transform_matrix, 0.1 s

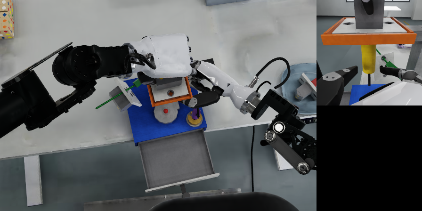R 417 -18 218, -16 98 -15, 99 16 -1, 33, tips -15 117 192, -16 177 201, -26 128 150, -48 134 144, -69 139 137. L 414 -1 303, -19 -5 -98, 19 -98 2, 51, tips 57 120 194, 59 192 202, 60 135 146, 80 139 136, 101 145 128. Camera 95 35 1181, 29 -1 -96, -5 -100 0
right matrix: -0.016 0.986 -0.164 0.417 0.144 0.164 0.976 -0.018 0.989 -0.008 -0.145 0.218; gripper: 0.033; thumb: -0.015 0.117 0.192; index: -0.016 0.177 0.201; middle: -0.026 0.128 0.150; ring: -0.048 0.134 0.144; little: -0.069 0.139 0.137
left matrix: 0.964 0.188 -0.190 0.414 0.181 -0.982 -0.055 -0.001 -0.196 0.018 -0.980 0.303; gripper: 0.051; thumb: 0.057 0.120 0.194; index: 0.059 0.192 0.202; middle: 0.060 0.135 0.146; ring: 0.080 0.139 0.136; little: 0.101 0.145 0.128

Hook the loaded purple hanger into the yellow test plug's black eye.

right matrix: -0.016 0.988 -0.154 0.418 0.154 0.155 0.976 -0.032 0.988 -0.008 -0.155 0.212; gripper: 0.039; thumb: -0.015 0.118 0.192
left matrix: 0.962 0.185 -0.203 0.410 0.182 -0.983 -0.035 0.002 -0.206 -0.003 -0.979 0.296; gripper: 0.034
